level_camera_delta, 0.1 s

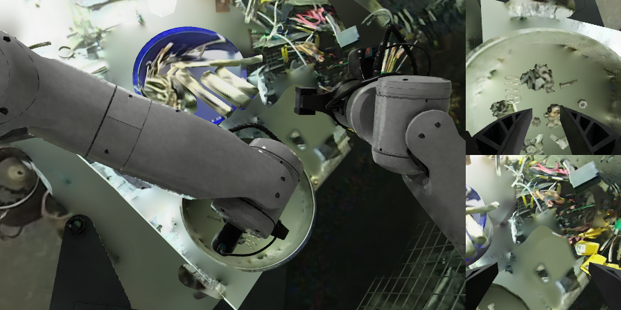R 247 654 329, -3 84 54, 100 1 5, 89. L 108 766 154, 4 100 6, -86 1 51, 38. Camera 852, 12 94 33, 99 -13 0

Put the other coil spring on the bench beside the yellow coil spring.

R500500500500500500499 L513503492501501500499
